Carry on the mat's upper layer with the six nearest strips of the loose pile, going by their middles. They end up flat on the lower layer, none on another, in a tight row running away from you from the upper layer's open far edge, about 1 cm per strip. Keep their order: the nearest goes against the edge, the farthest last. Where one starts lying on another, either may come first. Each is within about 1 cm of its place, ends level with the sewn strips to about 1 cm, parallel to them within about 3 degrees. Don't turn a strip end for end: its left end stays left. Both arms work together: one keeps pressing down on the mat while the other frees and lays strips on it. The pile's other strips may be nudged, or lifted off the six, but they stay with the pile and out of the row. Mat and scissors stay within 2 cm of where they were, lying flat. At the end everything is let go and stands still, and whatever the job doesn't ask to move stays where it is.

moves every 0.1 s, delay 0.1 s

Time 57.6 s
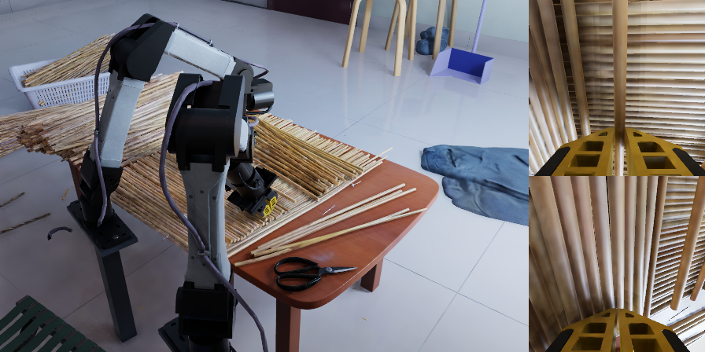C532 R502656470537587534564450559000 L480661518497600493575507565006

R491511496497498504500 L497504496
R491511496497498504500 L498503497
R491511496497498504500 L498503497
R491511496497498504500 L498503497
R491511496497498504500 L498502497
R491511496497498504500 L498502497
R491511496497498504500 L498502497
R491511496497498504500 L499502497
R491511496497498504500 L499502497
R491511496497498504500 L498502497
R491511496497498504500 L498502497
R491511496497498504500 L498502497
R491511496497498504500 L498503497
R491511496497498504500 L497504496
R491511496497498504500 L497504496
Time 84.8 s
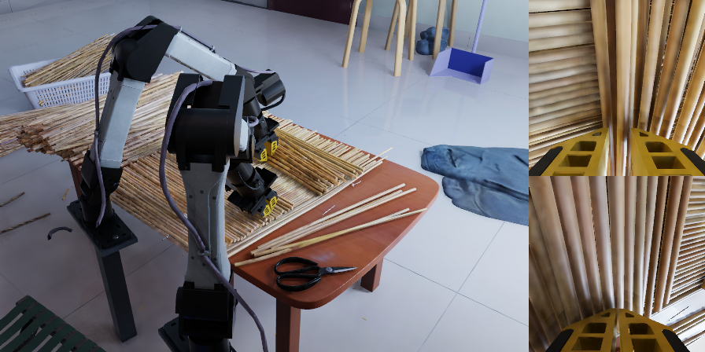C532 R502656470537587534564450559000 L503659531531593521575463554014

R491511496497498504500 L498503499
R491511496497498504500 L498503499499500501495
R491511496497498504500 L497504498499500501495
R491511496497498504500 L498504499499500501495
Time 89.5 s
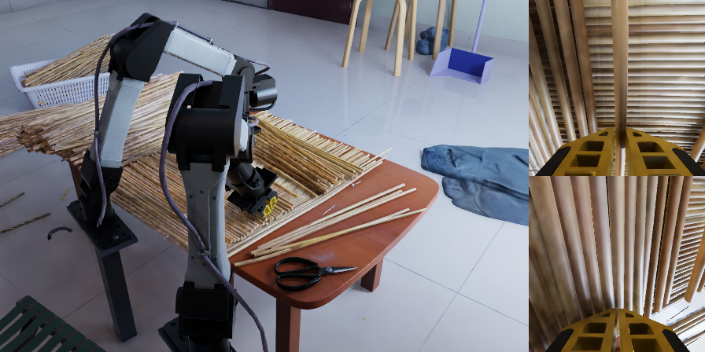C532 R502656470537587534564450559000 L484659520502600498576500566006

R491511496497498504500 L497510497
R491511496497498504500 L498509498500500501500
R491511496497498504500 L498508498
R491511496497498504500 L498506498
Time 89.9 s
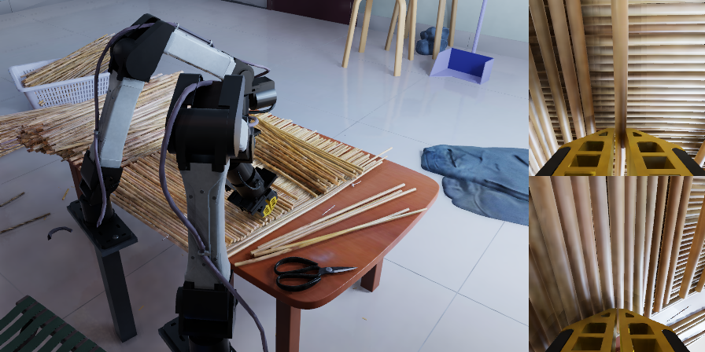C532 R502656470537587534564450559000 L484661520502600498575499566006

R491511496497498504500 L499505498
R491511496497498504500 L499505498
R491511496497498504500 L499505498
R491511496497498504500 L499505498
R491511496497498504500 L499504498
R491511496497498504500 L499504498
R491511496497498504500 L499504498
R491511496497498504500 L499504498
R491511496497498504500 L499504498
R491511496497498504500 L499504498
R491511496497498504500 L499504498
R491511496497498504500 L500503498
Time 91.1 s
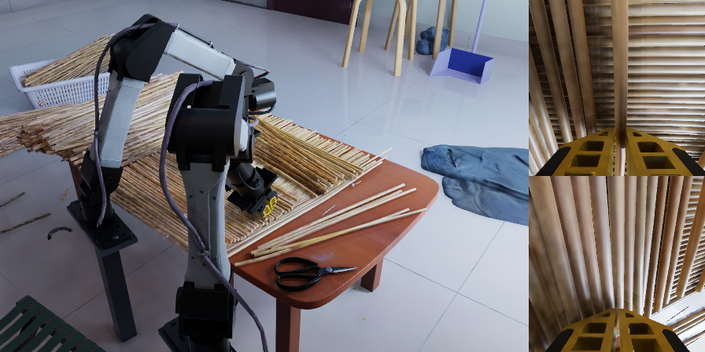C532 R502656470537587534564450559000 L484662520502600498575500566006

R491511496497498504500 L500502499
R491511496497498504500
R491511496497498504500
R491511496497498504500 L500501500500500500514
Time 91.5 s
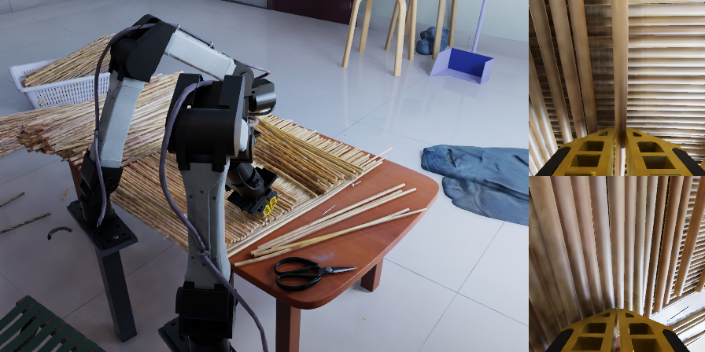C532 R502656470537587534564450559000 L484662520502600498575500566006

R491511496497498504500 L500502500500500500512
R491511496497498504500 L500502499500500500506
R491511496497498504500
R491511496497498504500 L504491502
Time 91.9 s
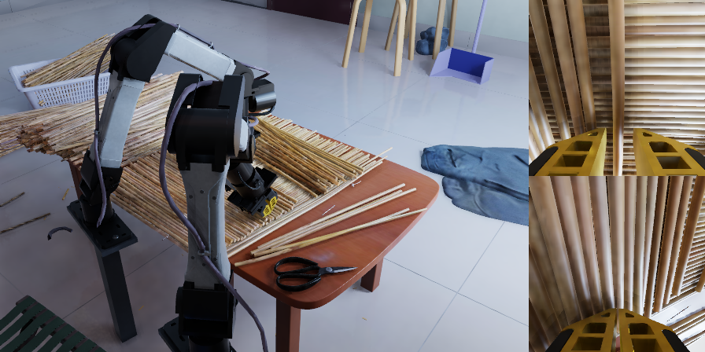C532 R502656470537587534564450559000 L484662520502600498575500566018

R491511496497498504500 L508480505500500499500
R491511496497498504500 L518466512503502496500
R491511496497498504500 L527456518506503492500
R491511496497498504500 L534462523510504488494
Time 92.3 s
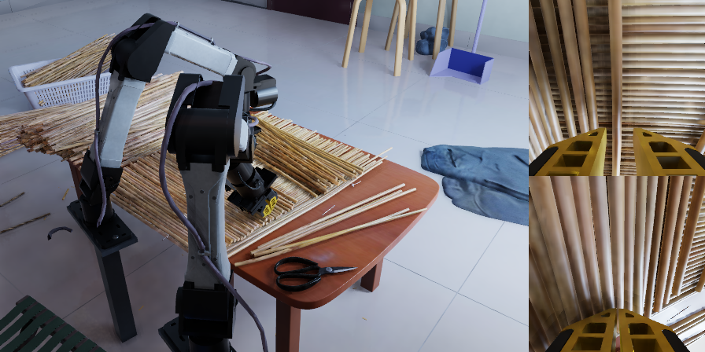C532 R502656470537587534564450559000 L485657521502600498575500566018

R491511496497498504500 L534472524512505487494
R491511496497498504500 L529481520511506489500
R491511496497498504500 L521491516509506491500
R491511496497498504500 L515499512508506494500
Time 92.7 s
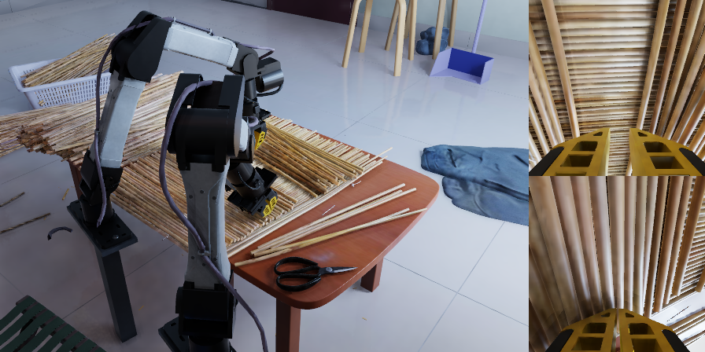C532 R502656470537587534564450559000 L494651526513599506575486564013

R491511496497498504500 L509505507507505497500
R491511496497498504500 L501507502504504500500
R491511496497498504500 L500507501504504500500
R491511496497498504500 L502506502504504499500
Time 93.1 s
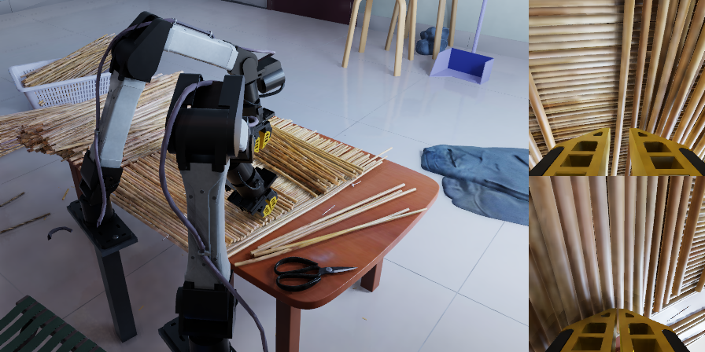C532 R502656470537587534564450558000 L497653529519598510575478562013

R491511496497498504500 L502506502504504499500
R491511496497498504500 L503504502504504500500
R491511496497498504500 L502504502504504500500
R491511496497498504500 L501506502504504500500
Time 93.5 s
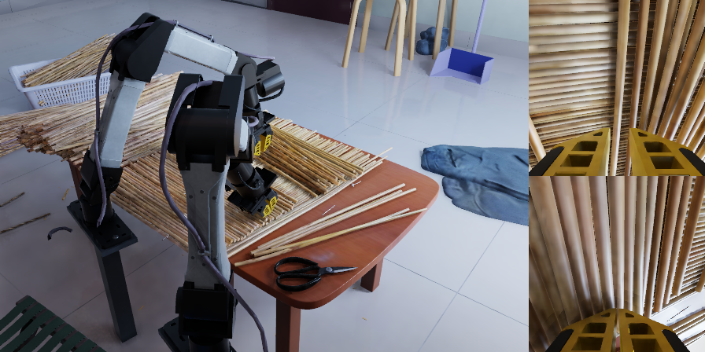C532 R502656470537587534564450558000 L498655530522597512575475561013

R491511496497498504500 L499506500503504501500
R491511496497498504500 L499503500503503501500
R491511496497498504500 L500500500503503501500
R491511496497498504500 L500498500503503501500
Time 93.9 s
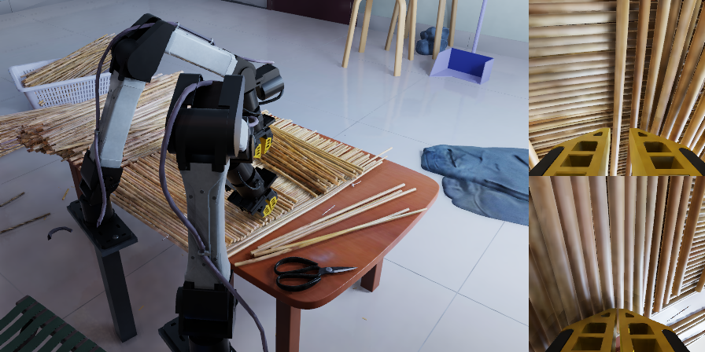C532 R502656470537587534564450558000 L498657530523596513575474561013

R491511496497498504500 L500498500503503501500
R491511496497498504500 L501498500503503501500
R491511496497498504500 L501497500503503501500
R491511496497498504500 L501497500503503501500
R491511496497498504500 L501497500503503501500
R491511496497498504500 L501497500503503501500
R491511496497498504500 L501497500503503501500
R491511496497498504500 L501497500503503501500
R491511496497498504500 L501497500502503501500
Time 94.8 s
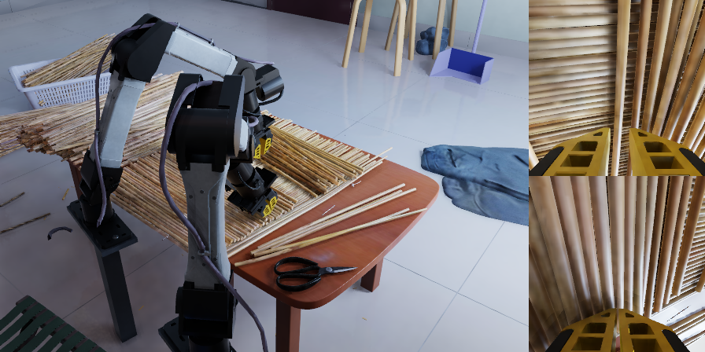C532 R502656470537587534564450558000 L498657530522597514576474560013

R491511496497498504500 L501497500
R491511496497498504500 L501497501
R491511496497498504500 L501497501
R491511496497498504500 L501502500501501499500
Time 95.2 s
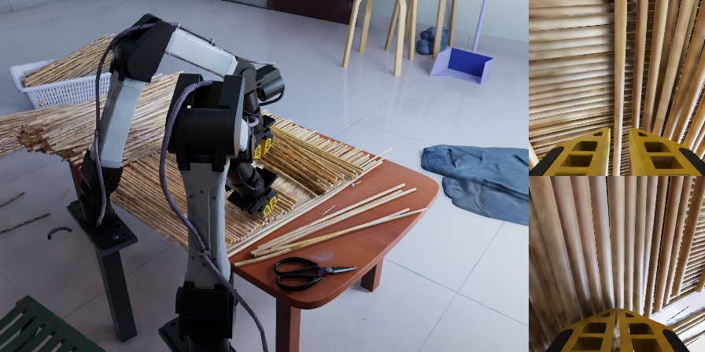C532 R502656470537587534564450558000 L498657530522597514577474558013

R491511496497498504500 L501505500
R491511496497498504500 L499506499501502499500
R491511496497498504500 L499506499
R491511496497498504500 L499506499
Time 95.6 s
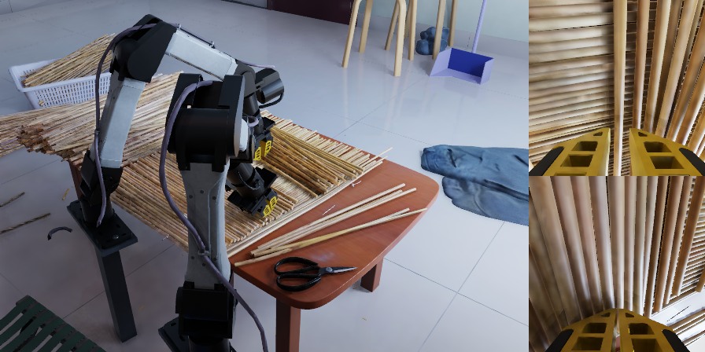C532 R502656470537587534564450558000 L498659530523596515577473557013

R491511496497498504500 L500506500501501499500
R491511496497498504500 L500507499
R491511496497498504500 L499507499501501499500
R491511496497498504500 L499504499
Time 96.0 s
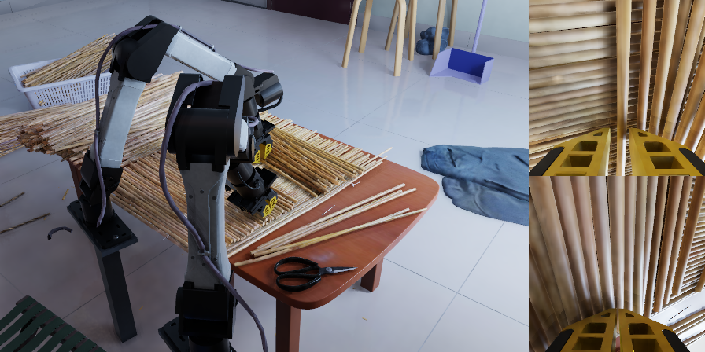C532 R502656470537587534564450558000 L498661530524596516577471557013

R491511496497498504500 L499502499
R491511496497498504500 L498501498
R491511496497498504500 L498501498
R491511496497498504500 L498501498
R491511496497498504500 L498501498
R491511496497498504500 L498501498
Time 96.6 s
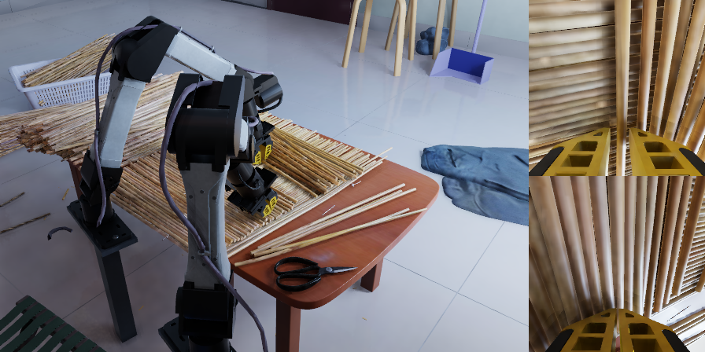C532 R502656470537587534564450558000 L498662530525595517577470556013

R491511496497498504500 L499501498
R491511496497498504500 L499501498
R491511496497498504500 L499501499
R491511496497498504500 L499501499
R491511496497498504500 L499501499
R491511496497498504500 L499501499
R491511496497498504500 L498502498499500500495
R491511496497498504500 L498502498499500500495
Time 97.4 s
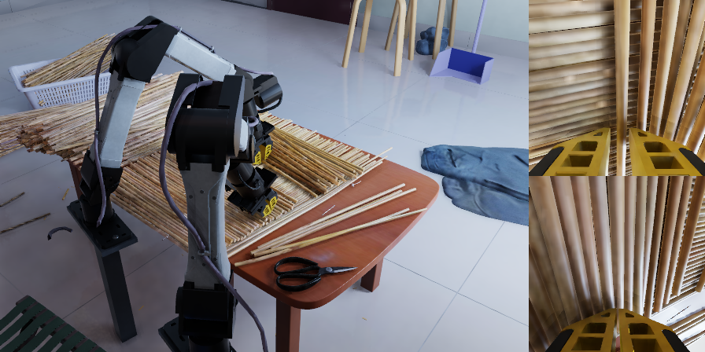C532 R502656470537587534564450558000 L498662530525595517577470556010

R491511496497498504500 L499502498499500500495
R491511496497498504500 L499502499499500500495
R491511496497498504500 L499502499
R491511496497498504500 L499502499
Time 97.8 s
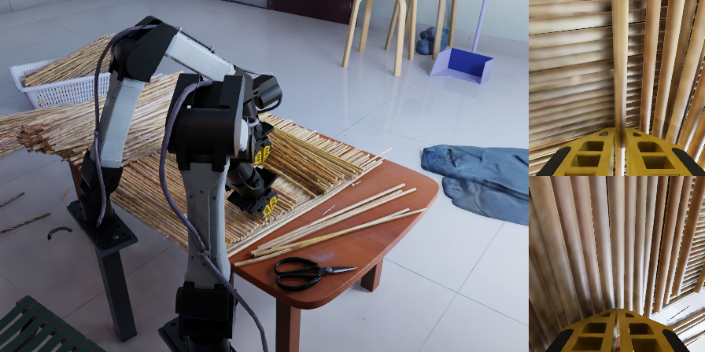C532 R502656470537587534564450558000 L498662530525595517577470556006

R491511496497498504500 L502491501
R491511496497498504500 L505481502498499501507
R491511496497498504500 L498470498495498505500
R491511496497498504500 L496460497494497506500
R491511496497498504500 L493463494493495506500
R491511496497498504500 L490470492492493506500
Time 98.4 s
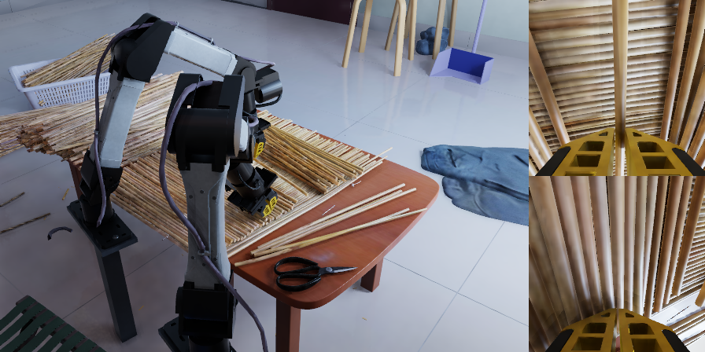C532 R502656470537587534564450558000 L492657525512599508580486558006

R491511496497498504500 L497479497495494502500
R491511496497498504500 L499488498496494500500
R491511496497498504500 L497495497496494500500
R491511496497498504500 L493498495495494502500
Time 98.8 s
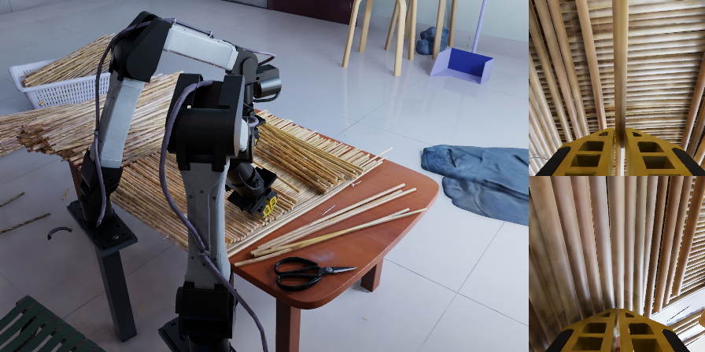C532 R502656470537587534564450558000 L487654522503600501580497560006

R491511496497498504500 L492500495495494502500
R491511496497498504500 L492502494496494502500
R491511496497498504500 L495502496497494501500
R491511496497498504500 L497502498497494500500
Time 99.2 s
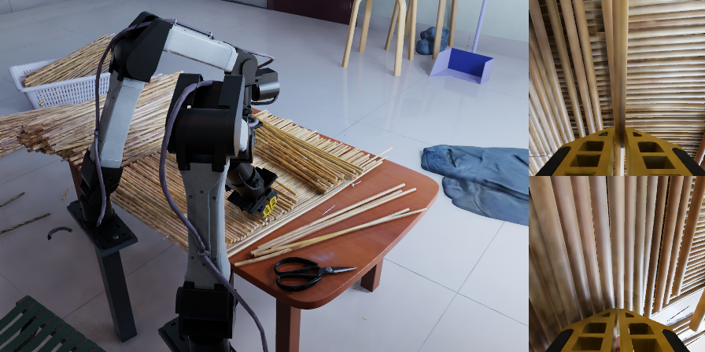C532 R502656470537587534564450558000 L484655519499600497579503561006

R491511496497498504500 L499502499498495499500
R491511496497498504500 L499505499498495499500
R491511496497498504500 L500503500499495499500
R491511496497498504500 L501503501499495498500
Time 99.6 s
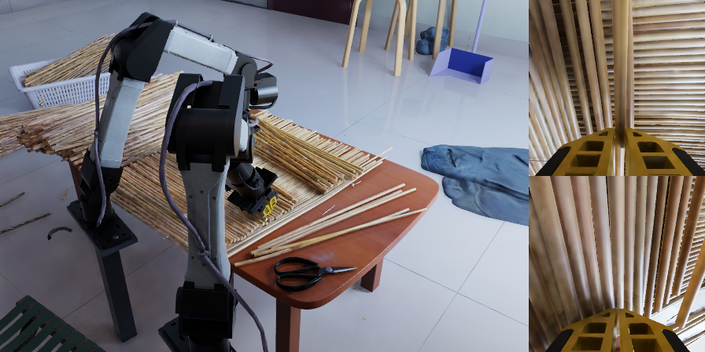C532 R502656470537587534564450558000 L482657518497600495578506562006

R491511496497498504500 L502504502499495498500
R491511496497498504500 L502503502499495498500
R491511496497498504500 L503500503499495498500
R491511496497498504500 L503499503499495498500
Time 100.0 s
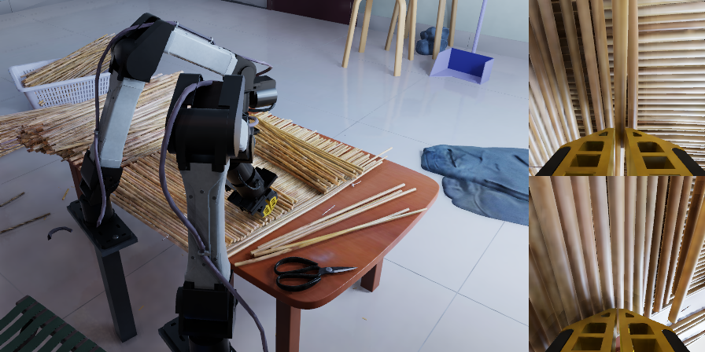C532 R502656470537587534564450558000 L482659518497600495578506562006

R491511496497498504500 L503499503499495498500
R491511496497498504500 L503499503500496498500
R491511496497498504500 L503499503500496498500
R491511496497498504500 L502498503499496498500
R491511496497498504500 L503498503499496498500
R491511496497498504500 L503498503499496498500
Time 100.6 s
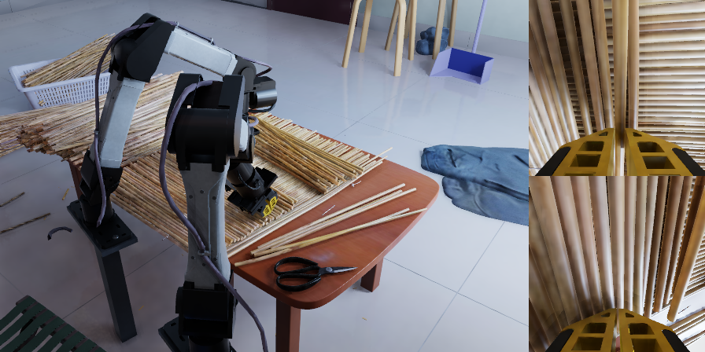C532 R502656470537587534564450558000 L482659518497600495578506562006

R491511496497498504500 L503498503500496498500
R491511496497498504500 L503498503500496498500
R491511496497498504500 L503498503499496498500
R491511496497498504500 L503497503499496498500
R491511496497498504500 L503497503499496498500
R491511496497498504500 L502497503499494498500
R491511496497498504500 L501497502499493499500
R491511496497498504500 L501498502499493499500
R491511496497498504500 L502499502500494499500
R491511496497498504500 L502501502500495499500
R491511496497498504500 L502502502501495499500
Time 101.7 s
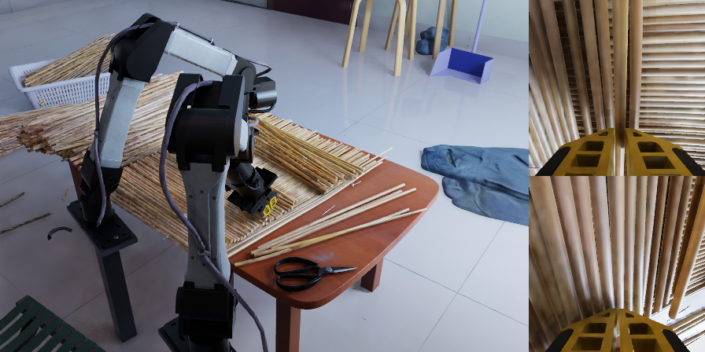C532 R502656470537587534564450558000 L482659517496600495577506564006

R491511496497498504500 L501503503502496499500
R491511496497498504500 L502503504502496499500
R491511496497498504500 L502502504502496499500
R491511496497498504500 L503501505503496499500
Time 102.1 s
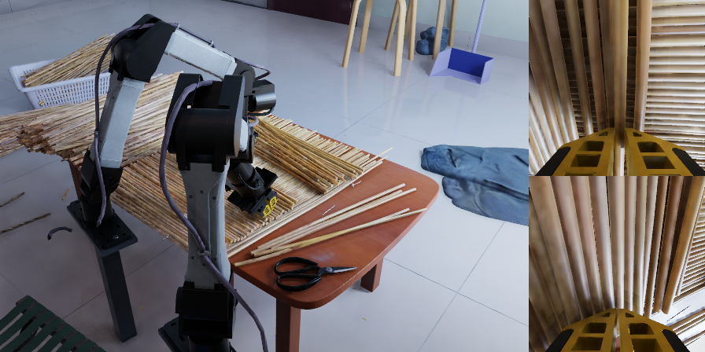C532 R502656470537587534564450558000 L481661517496600495576506565006

R491511496497498504500 L503501505503496499500
R491511496497498504500 L502499505502496500500
R491511496497498504500 L501499504502496500500
R491511496497498504500 L502499504502496500500
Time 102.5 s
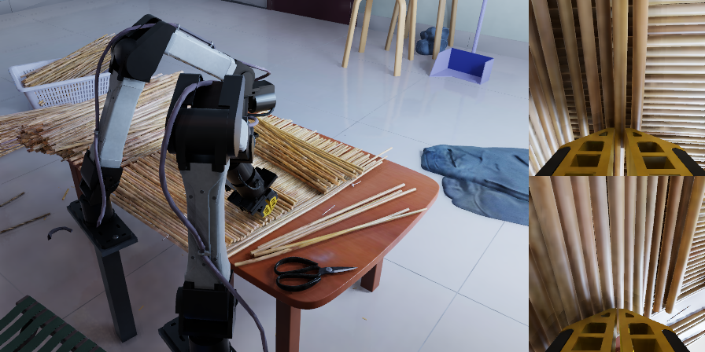C532 R502656470537587534564450558000 L481662517497600496576505565006

R491511496497498504500 L501498504502497500500
R491511496497498504500 L501498504502497500500
R491511496497498504500 L501498504502497500500
R491511496497498504500 L501498504502497500500
R491511496497498504500 L501498504502497500500
R491511496497498504500 L501498504502497500500
R491511496497498504500 L502498503
R491511496497498504500 L502498503
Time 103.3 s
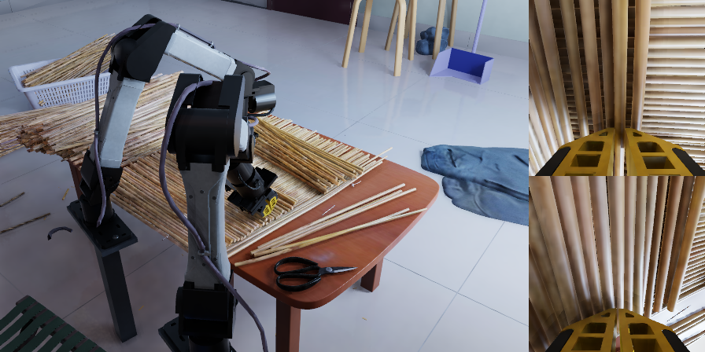C532 R502656470537587534564450558000 L481662518497600496575505566006

R491511496497498504500 L502498503
R491511496497498504500 L503494505
R491511496497498504500 L505489506
R491511496497498504500 L507488508502498498500
R491511496497498504500 L508487508502498498500
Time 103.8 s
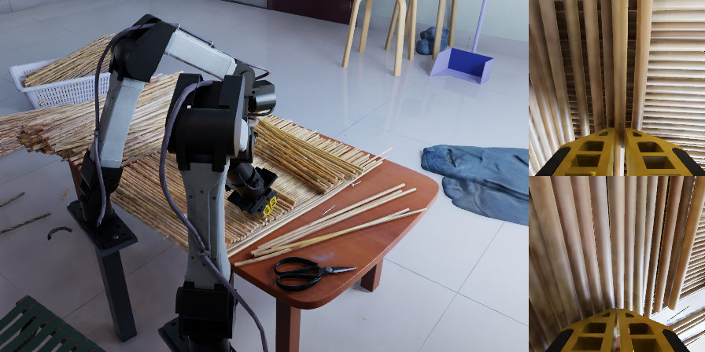C532 R502656470537587534564450558000 L481661518496600497574505567006

R491511496497498504500 L506492505
R491511496497498504500 L505496503502499499500
R491511496497498504500 L504499502
R491511496497498504500 L504500501
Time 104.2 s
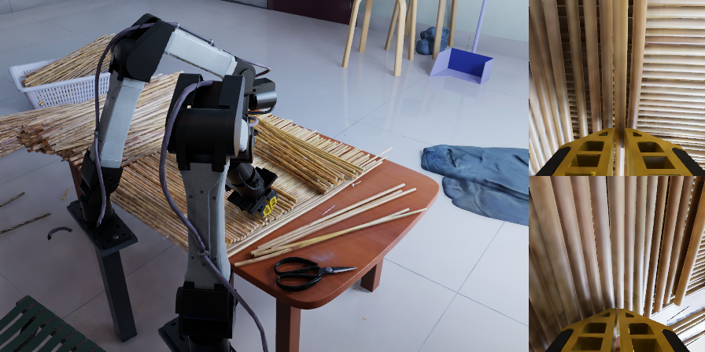C532 R502656470537587534564450558000 L481660519495600498573504568006

R491511496497498504500 L503502499501501500500
R491511496497498504500 L503503498
R491511496497498504500 L502504498
R491511496497498504500 L500504499
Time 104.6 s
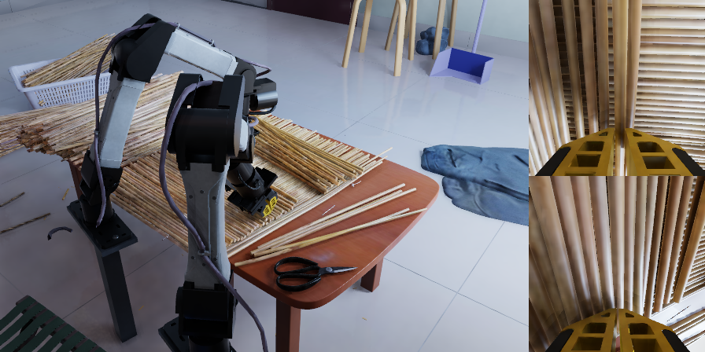C532 R502656470537587534564450558000 L482660519495600500573503568006

R492511496497498504500 L500504498
R491511496497498504500 L500503498
R491511496497498504500 L500503498
R491511496497498504500 L500503498
R491511496497498504500 L500503498
R491511496497498504500 L500503497
R491511496497498504500 L500503497
R491511496497498504500 L500503498
R491511496497498504500 L501503498
R491511496497498504500 L501502498
R491511496497498504500 L501502498
R491511496497498504500 L501502498
R491511496497498504500 L501503498499501499514
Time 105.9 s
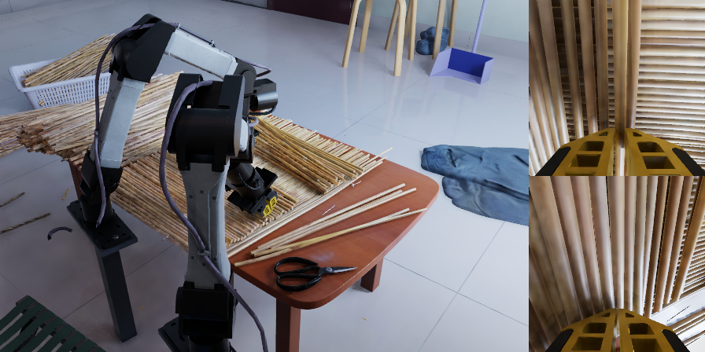C532 R502656470537587534564450558000 L481660519495600501573503568006

R491511496497498504500 L501503498499501499508
R491511496497498504500 L500502498
R491511496497498504500 L500501498
R491511496497498504500 L505490501496501497500
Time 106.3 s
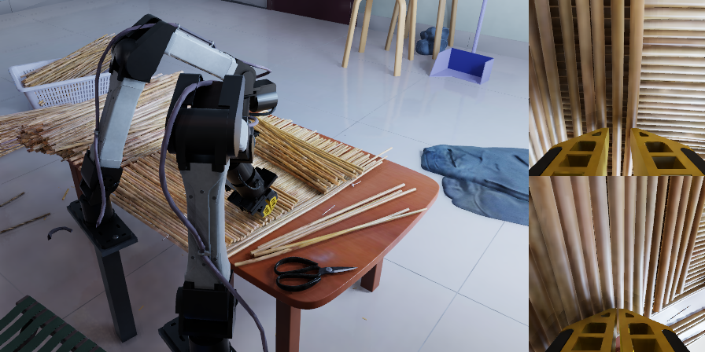C532 R502656470537587534564450558000 L481661519495600501573503568014

R491511496497498504500 L510478504494501494500
R491511496497498504500 L524467514499503489500
R491511496497498504500 L538461524505505484500
R491511496497498504500 L541468528510506483500
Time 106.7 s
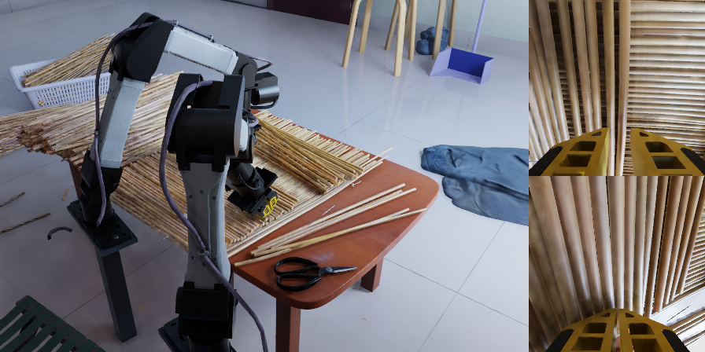C532 R502656470537587534564450558000 L485655521500600500574500568014

R491511496497498504500 L538478527511506483500
R491511496497498504500 L532485523510505486500
R491511496497498504500 L522495517508505490500
R491511496497498504500 L515502513506505493500
